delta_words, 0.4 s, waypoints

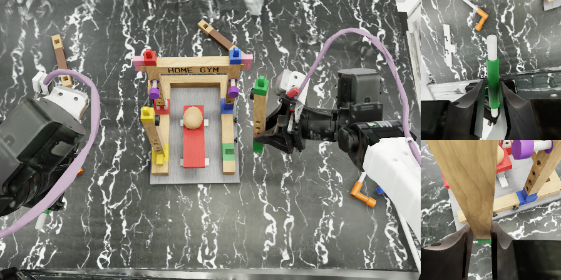R 109 666 262, -89 39 22, 28 10 95, 20. L -225 540 128, -7 90 43, 96 18 -23, 14. Camera 803, 2 94 34, 100 -2 0

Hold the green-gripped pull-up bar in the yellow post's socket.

R left 16 down 32 near 9 tipaway 5 ccw 13 tipleft 5 close 12 L right 32 up 52 away 6 tipaway 7 cw 13 tipright 2 close 14
